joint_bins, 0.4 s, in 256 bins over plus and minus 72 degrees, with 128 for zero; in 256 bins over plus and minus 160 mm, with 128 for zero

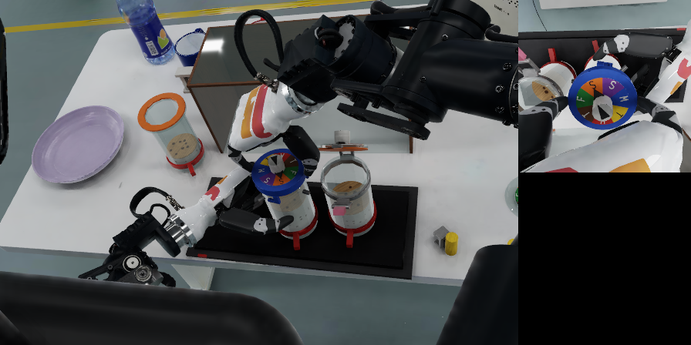R joints 92 -22 -8 78 -105 10 28, 384 -5 156, 0 0 -100, 4 100 0, 75, tips -7 83 204, -9 180 212, -16 119 145, -37 124 145, -55 128 144. L joints -11 7 -48 -81 90 7 -3, 383 -1 77, -2 -97 -24, 100 -2 0, 65, tips -16 102 185, -14 193 188, 1 134 131, 21 141 129, 39 150 128. Camera -16 -215 715, 54 32 -77, 21 -95 -25

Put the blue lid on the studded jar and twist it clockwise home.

126 129 127 127 127 126 127 69 128 128 128 128 128 128 128 128 128 128 128 128 128 128 128 128 128 128 128 128 128 128 53 128 128 128 128 128 128 128 128 128 128 128 128 128 128 128
